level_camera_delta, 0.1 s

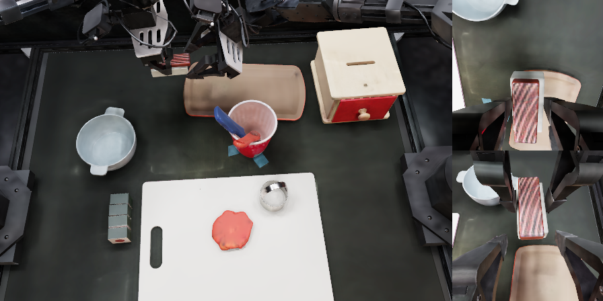R -81 640 495, -79 61 -8, -10 0 100, 53. L -126 638 493, 6 100 -6, -10 7 99, 34. Camera 802, -2 90 43, 100 2 0

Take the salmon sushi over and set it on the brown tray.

R487505499501500501500 L500500500500500500466
